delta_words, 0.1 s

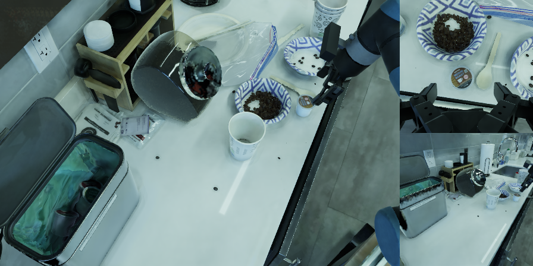R 300 734 581, -29 95 10, 30 -1 95, 85. Camera 834, 0 85 52, 100 0 0

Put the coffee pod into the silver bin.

R right 2 down 4 near 4 tipnear 1 open 1
